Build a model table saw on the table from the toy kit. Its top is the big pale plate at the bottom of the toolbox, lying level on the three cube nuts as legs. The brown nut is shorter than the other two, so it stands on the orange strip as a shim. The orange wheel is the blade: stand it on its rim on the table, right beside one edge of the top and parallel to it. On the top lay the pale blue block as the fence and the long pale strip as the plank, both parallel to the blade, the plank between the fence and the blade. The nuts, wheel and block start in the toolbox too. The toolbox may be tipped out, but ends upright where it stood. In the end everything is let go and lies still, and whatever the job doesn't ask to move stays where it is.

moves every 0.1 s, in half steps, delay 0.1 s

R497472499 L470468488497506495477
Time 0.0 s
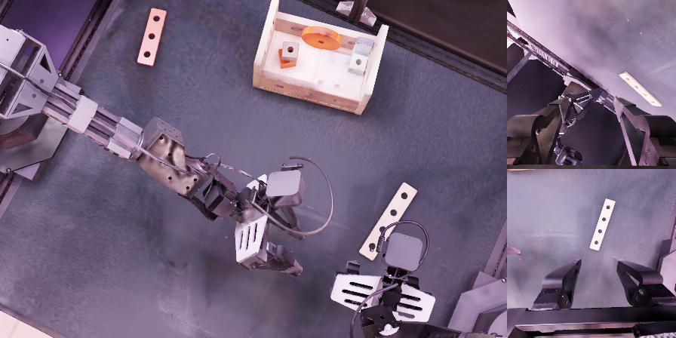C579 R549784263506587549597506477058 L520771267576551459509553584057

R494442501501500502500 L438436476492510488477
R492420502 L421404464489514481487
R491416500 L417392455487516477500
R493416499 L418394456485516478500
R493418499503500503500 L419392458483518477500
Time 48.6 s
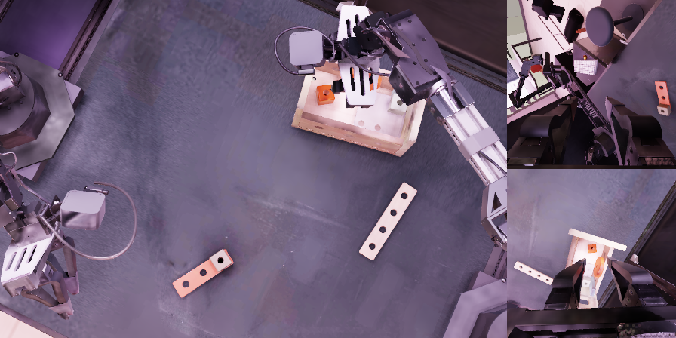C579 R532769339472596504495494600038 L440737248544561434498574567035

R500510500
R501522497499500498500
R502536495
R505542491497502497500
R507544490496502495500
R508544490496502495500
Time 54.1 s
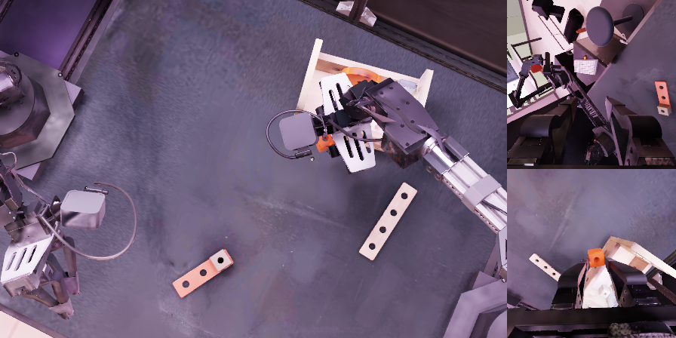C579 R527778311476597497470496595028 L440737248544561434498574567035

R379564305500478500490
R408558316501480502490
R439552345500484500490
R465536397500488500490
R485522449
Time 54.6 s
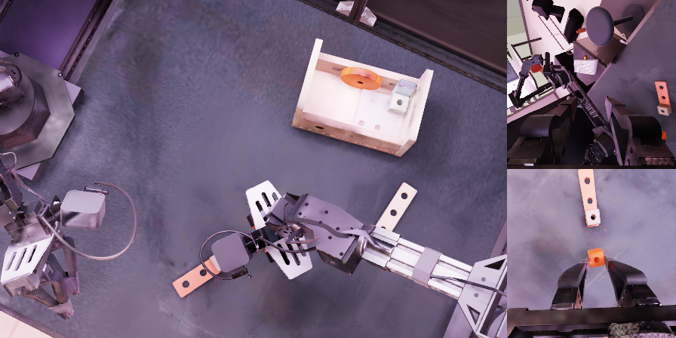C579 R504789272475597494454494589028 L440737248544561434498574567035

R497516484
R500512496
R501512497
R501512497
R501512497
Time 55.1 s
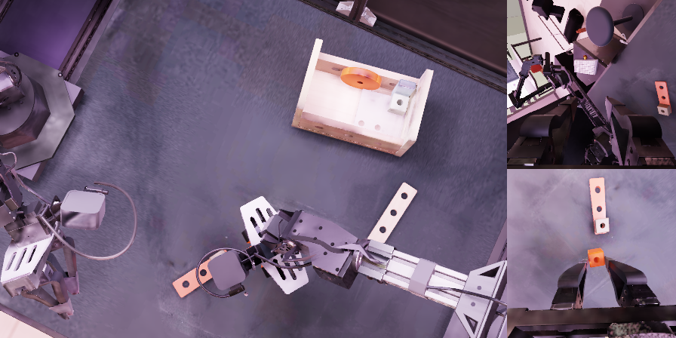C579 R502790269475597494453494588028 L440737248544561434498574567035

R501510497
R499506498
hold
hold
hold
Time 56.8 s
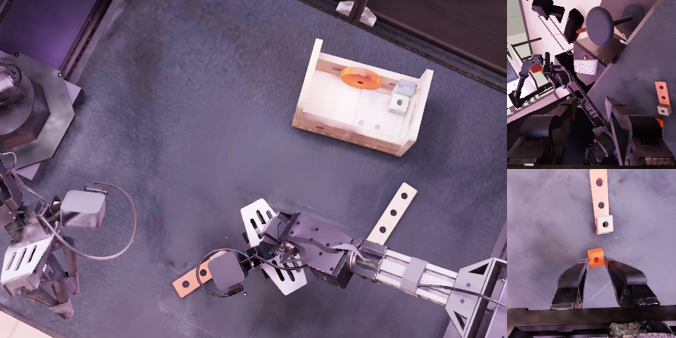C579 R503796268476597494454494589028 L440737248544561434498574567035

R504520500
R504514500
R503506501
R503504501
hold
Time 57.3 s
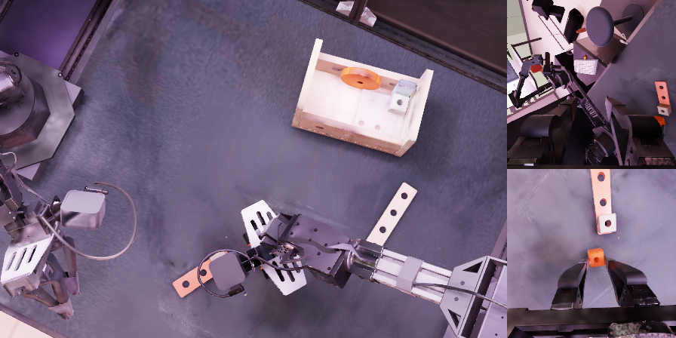C579 R503798268476597494454494589028 L440737248544561434498574567035

R503502501499500498514
R503500501500500500512
R501500502500500500508
hold
hold
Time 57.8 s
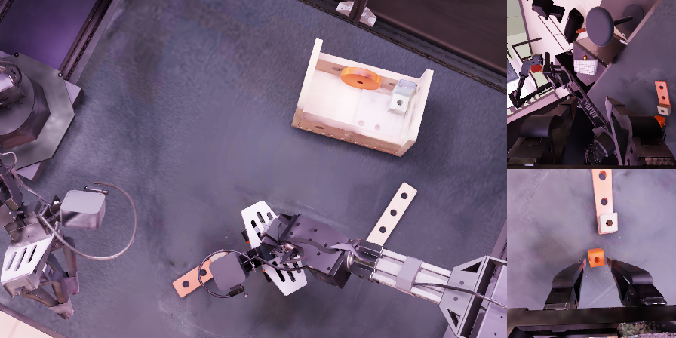C579 R503799268476597493454495589039 L440737248544561434498574567035

hold
R501470502
R499440503
R495442503
R489458505
R489476505
R490480507
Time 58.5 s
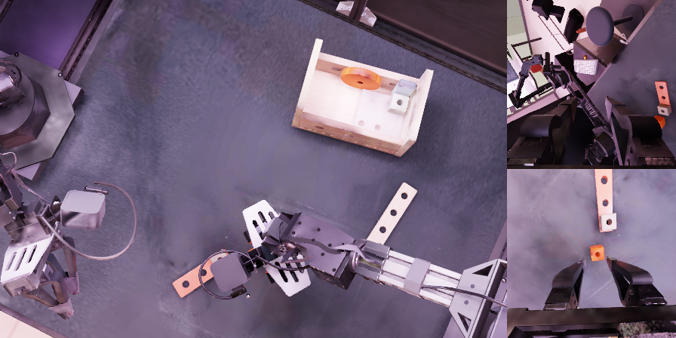C579 R504793268478597492453496588039 L440737248544561434498574567035

R492486506
R496492502
R498496501
hold
hold
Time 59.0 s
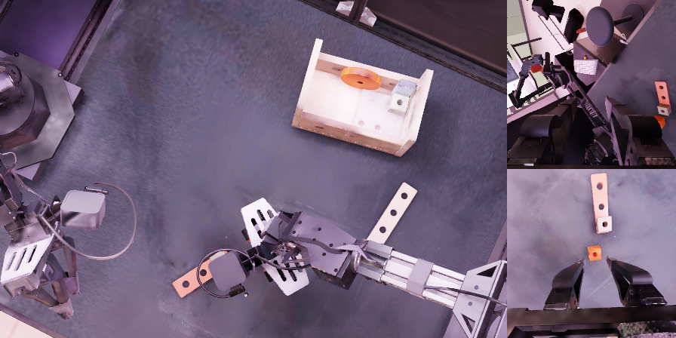C579 R503791268476597493453495588039 L440737248544561434498574567035

hold
R498470501
R498440501
R525420526501512493500
R552416551502524486500
R543446546503518488500
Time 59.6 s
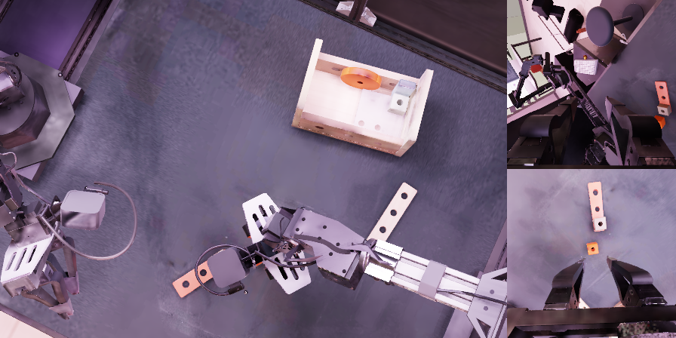C579 R505781270478597495457495590039 L440737248544561434498574567035

R523478527501508493500
R506498504
hold
hold
hold
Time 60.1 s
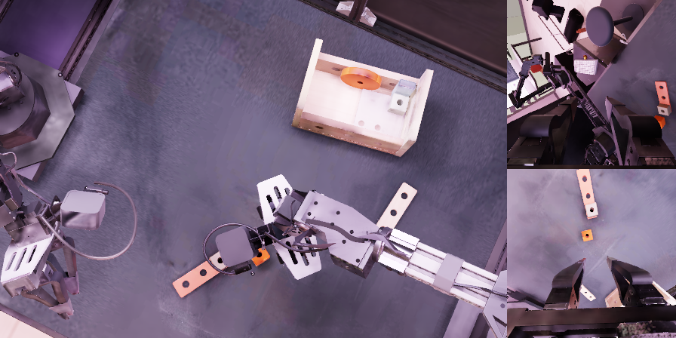C579 R509776275482598496463496593039 L440737248544561434498574567035

hold
R508502518501504497500
R534500573503518488500
R576494639506538475500
R629492696507558464500
R677484720508570456500
R711478711507576453500
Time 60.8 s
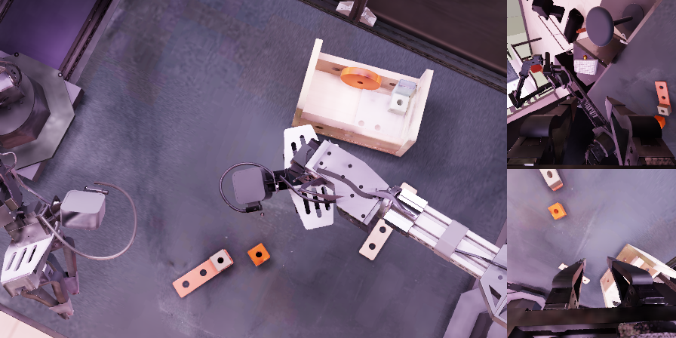C579 R524773299497600504486496599039 L440737248544561434498574567035

R719474676506574455500
R694476628504564461500
R635484576501544473500
R565494531500520485500
R521502508499506494500
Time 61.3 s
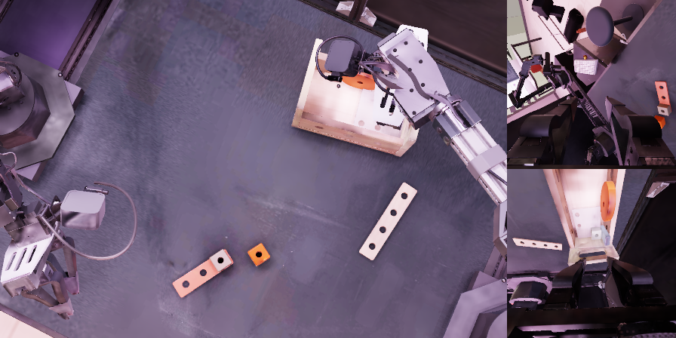C579 R564768331525597502532490594039 L440737248544561434498574567035

R504504500
R502506499
R502506499
R502506499
R500506500
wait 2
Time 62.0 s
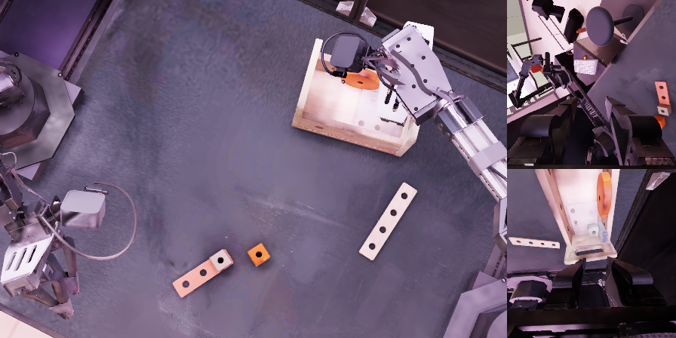C579 R565768331527596501533490594039 L440737248544561434498574567035

hold
hold
R501512497500498500479
R503522497500500500479
R502534495497500499488
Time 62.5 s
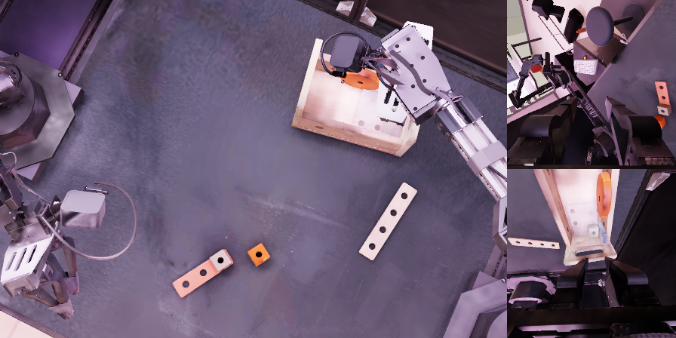C579 R565769331527596502533489594025 L440737248544561434498574567035

R504538494
R503540492
R504542489
R504542489
R505540491
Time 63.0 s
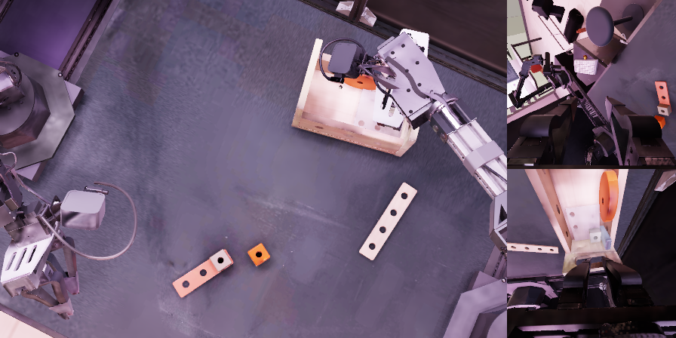C579 R565776331527596501533490594018 L440737248544561434498574567035

R506530493
R504526494
R503528492
R503532492
R504530494
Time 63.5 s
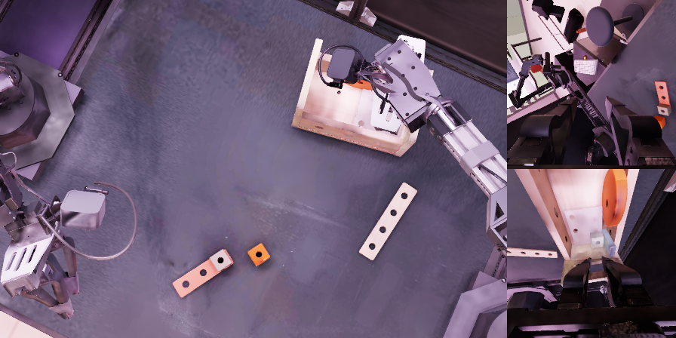C579 R565781331527596501533490594018 L440737248544561434498574567035

R504528494
R503526492
R503524492
R504522494
R506522493
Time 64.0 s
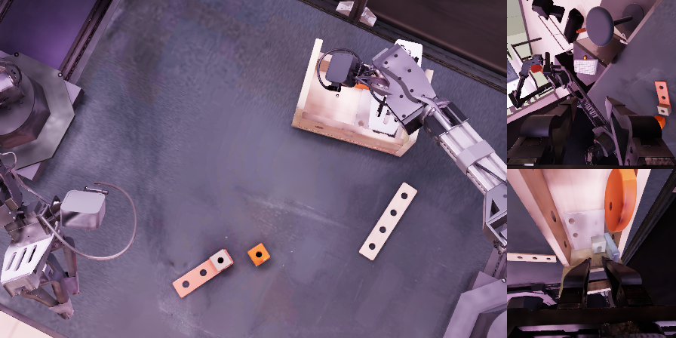C579 R565785331527596501533490594018 L440737248544561434498574567035

R504518494
R504518494
R503518492
R505516491
R505516491
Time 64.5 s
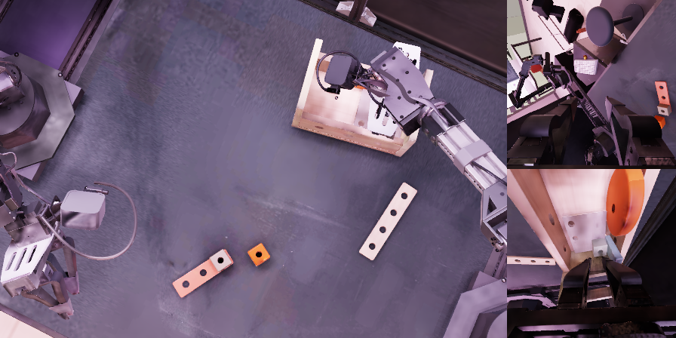C579 R565788331527596501533490594018 L440737248544561434498574567035

R503516492
R503516492
R504514494
R505512496
R503514497
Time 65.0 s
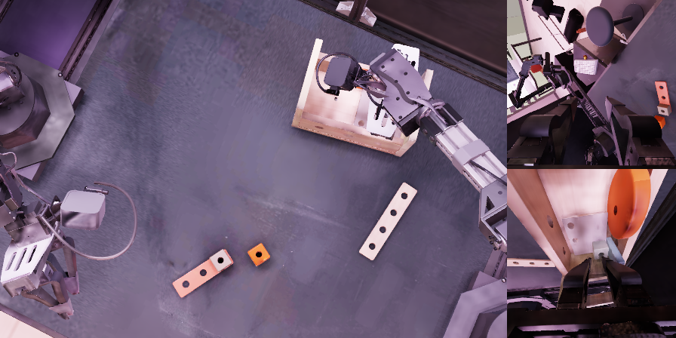C579 R565790331527596501533490594018 L440737248544561434498574567035

R501512497
R498512501
R499508503502500499500
R501506502
R500506500
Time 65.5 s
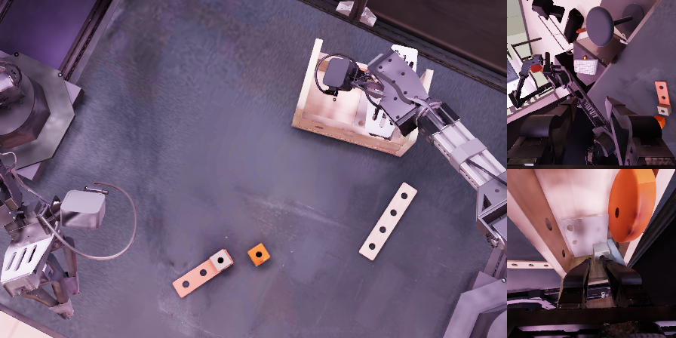C579 R565791331527596501533490594018 L440737248544561434498574567035

R502506499
R501504497
R501504497
R501504497
R501504497
R501504497
R501504497
R501504497
R492502488500500504500
R483500482502500508500
R482498484502500510500
R475498479502500510500
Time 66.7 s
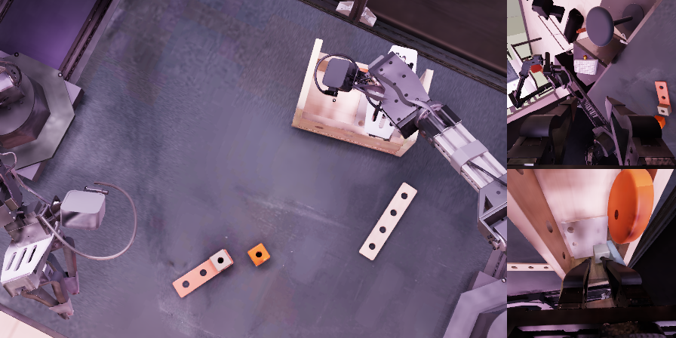C579 R564792331525597503533488594018 L440737248544561434498574567035

R470498474503500512500
R470498474502498510500
R470500474500498509500
R469500475500498509500
R470498474501498511500
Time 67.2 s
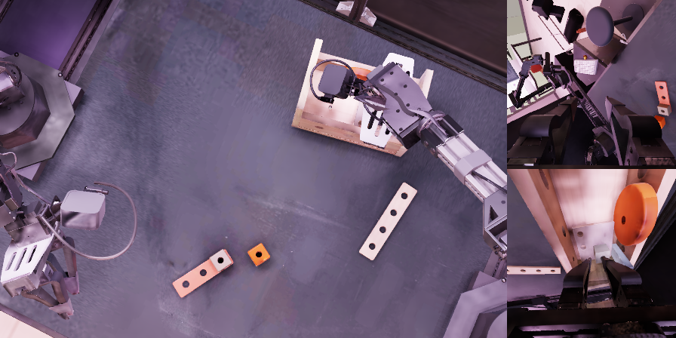C579 R560792328519598506534488593018 L440737248544561434498574567035

R476500478501498506500
R484498485
R490498487
R490500489
R493482499499498503500
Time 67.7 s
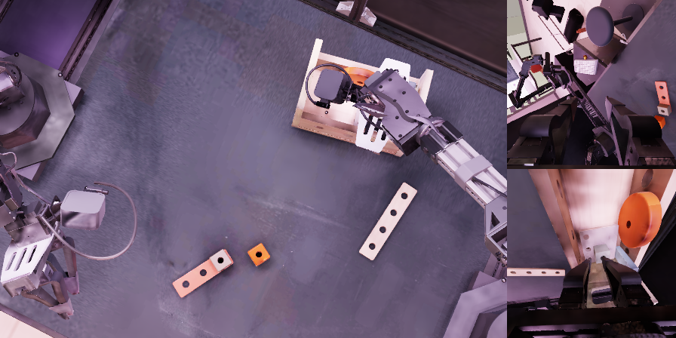C579 R558792327517598507534488593018 L440737248544561434498574567035

R494462507502498504500
R500462513496496511518
R500458524494492516518
R505464524494496516511
R507470519495498513500
R504474514497496512500
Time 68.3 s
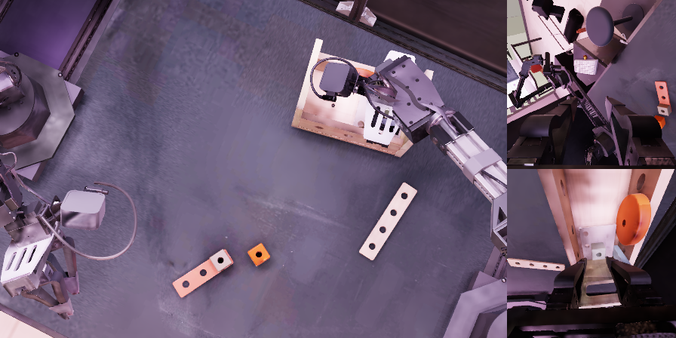C579 R559788327511599501531496595036 L440737248544561434498574567035

R501476513496494511500
R501478513499496507500
R501480513
R498484510
R498484510
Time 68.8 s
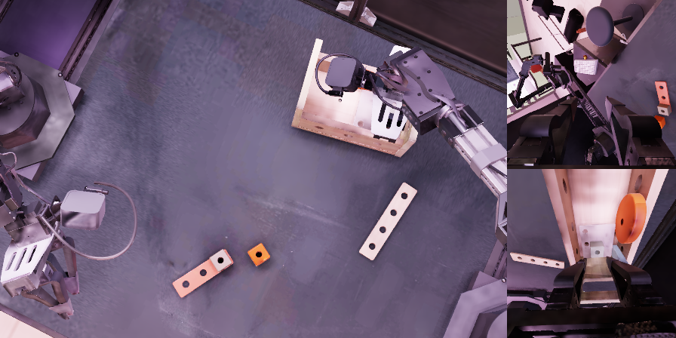C579 R559787328507600497529500596036 L440737248544561434498574567035

R498486510
R498486510
R499488507
R501490506
R502492504
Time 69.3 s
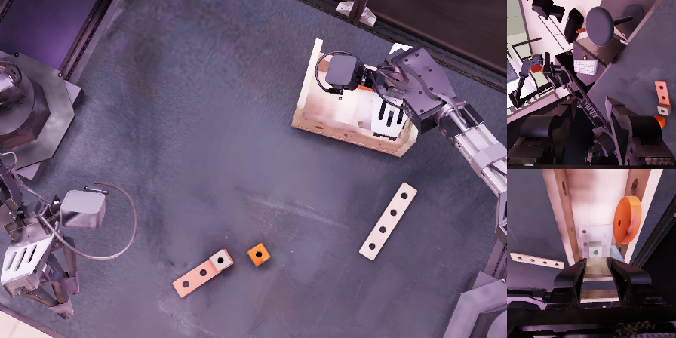C579 R559786329506600498529500596036 L440737248544561434498574567035

R499492503
R500496500
hold
hold
hold
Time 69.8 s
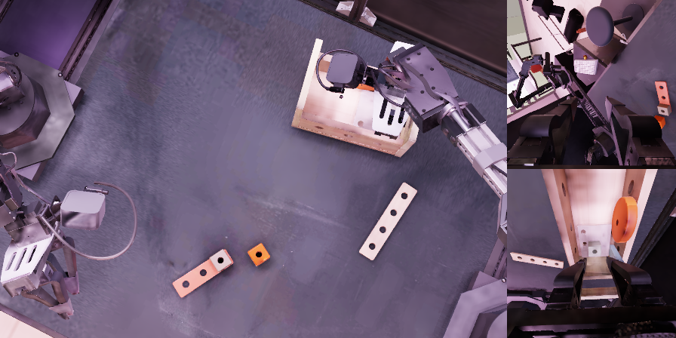C579 R559785329506600499529500596036 L440737248544561434498574567035

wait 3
R501512497
R502524495502500499500
R505534491503500497500
R506540489
R503542488503500497500
R502542486
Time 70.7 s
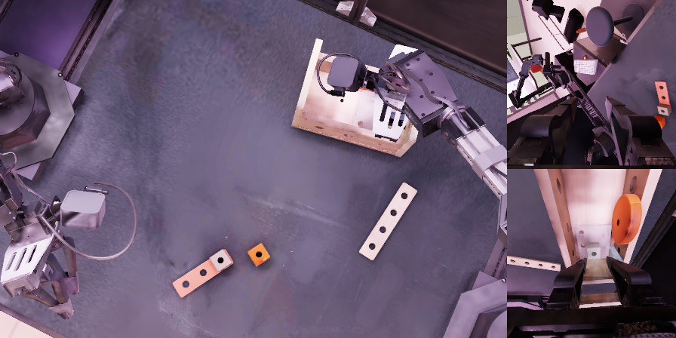C579 R560789330506600502528496596036 L440737248544561434498574567035

R500538485
R499534487
R499528487
R499524487
R500518491
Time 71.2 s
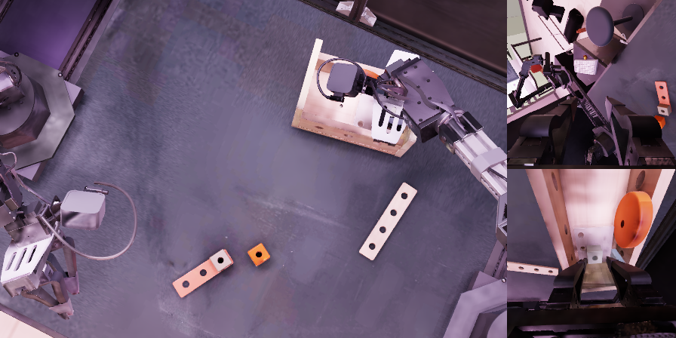C579 R560792329506600504528495596036 L440737248544561434498574567035

R497516495498502496500
R497516493498502496480
R497514493497500499480
R497514493497500499489
R497514493497500499490
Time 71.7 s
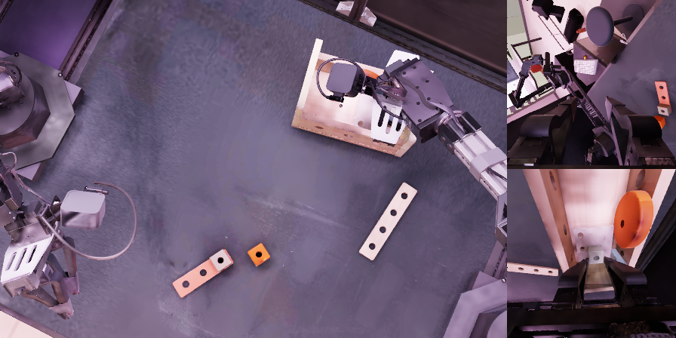C579 R560792330506600504529494596028 L440737248544561434498574567035

R497514493497500499490
R497514493
R496480495
R495444498
R466418478500514500490
R438402461505528502490
R415400445505534502490
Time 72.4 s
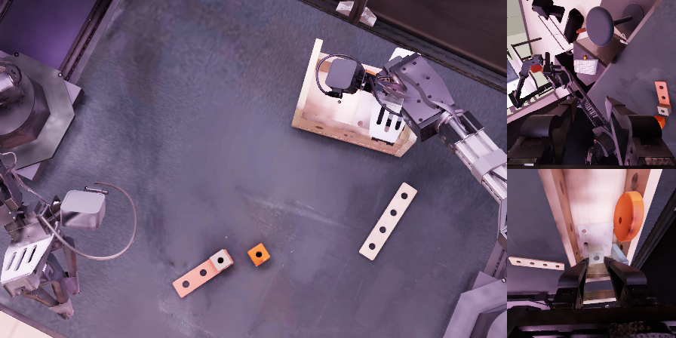C579 R558785327508600502535496594028 L440737248544561434498574567035

R410402440503534501490
R416404442503534501490
R420404442503536501490
R448434465503522501490
R475464485503508501490
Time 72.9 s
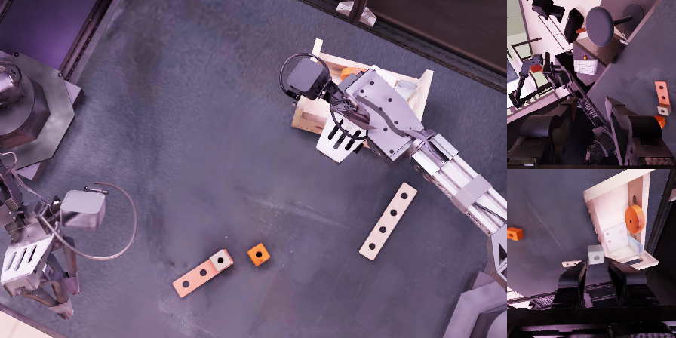C579 R540767314509600500559495581028 L440737248544561434498574567035

R494482501
R500486504
R501488506
R501488506
R498490505
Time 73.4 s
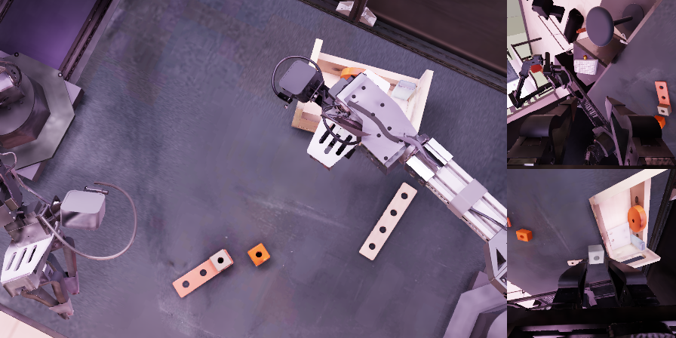C579 R538765312509600500560495580028 L440737248544561434498574567035

R500492504
R501496502
hold
hold
hold
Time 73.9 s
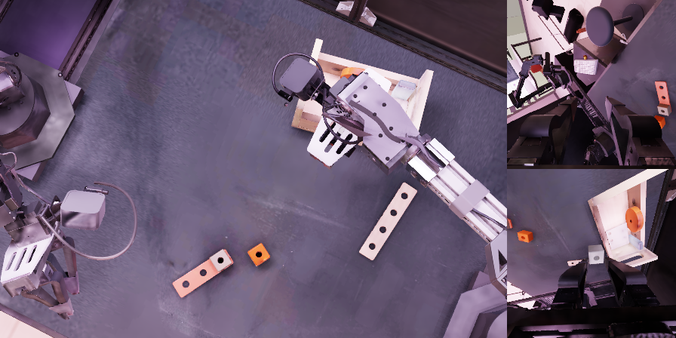C579 R538763313508600501561494579028 L440737248544561434498574567035

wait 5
R492504497
R472516487500506500490
R442532474501512502490
R408552454500514500490
R386568434500516500490
R375576417500518500490
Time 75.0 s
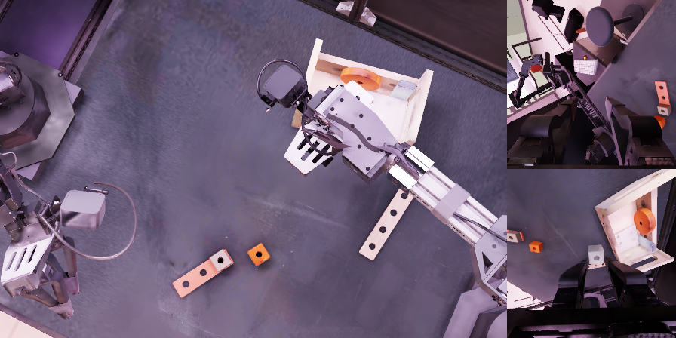C579 R528768308507600502569494572028 L440737248544561434498574567035

R376582403500520500490
R383584396500520500490
R396580394500518500490
R414570401500516500490
R436558419502512499490
